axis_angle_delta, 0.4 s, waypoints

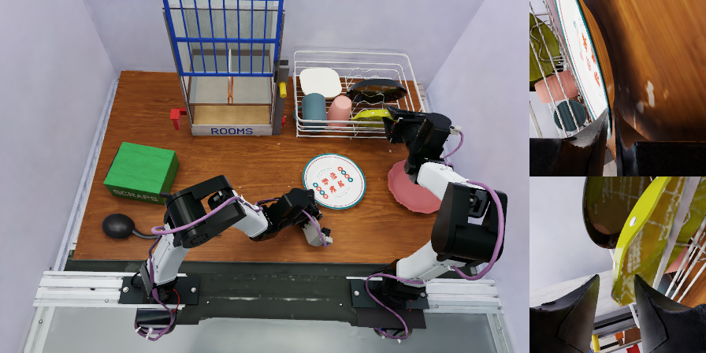R 473 -322 180, 96 0 -29, -29 0 -96, 35. L 282 -111 22, 50 -73 -48, -27 39 -88, 5. Camera -168 68 934, 49 -3 -87, 1 -100 5

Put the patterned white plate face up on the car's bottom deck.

right position: 0.0 0.0 0.0; rotation: -0.24 -0.97 -0.01 0.1; gripper: 3.6
left position: -0.3 5.9 5.3; rotation: 0.04 0.00 1.00 16.4; gripper: 0.0
